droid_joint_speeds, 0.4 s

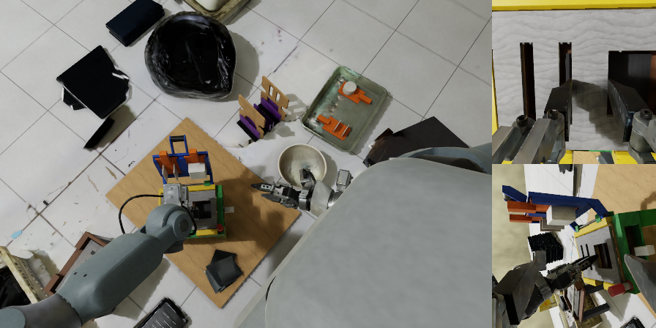R joints -116 34 3 127 113 28 -15, 243 -136 303, 83 38 -40, -37 -17 -91, 78. L joints -15 -60 94 -104 -110 25 -38, 381 34 182, 21 -18 -96, -69 -73 -2, 30. Camera 123 51 1200, 21 -23 -95, -75 -67 0

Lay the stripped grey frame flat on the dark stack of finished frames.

[0.00, 0.00, 0.00, 0.00, 0.00, 0.00, 0.00, 0.23, -0.14, 0.01, 0.07, -0.08, -0.06, 0.00, -0.06, 1.00]
